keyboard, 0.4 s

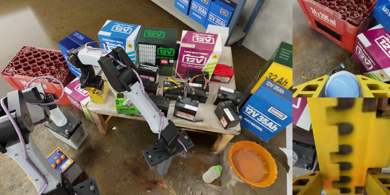R -268 766 584, -1 100 0, 99 1 -14, 48. L -497 759 514, -36 60 71, 89 1 45, 30. Camera 850, 0 82 57, 100 0 0

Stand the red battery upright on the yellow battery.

R> a1 f1 s1 z20 L> f1 z34
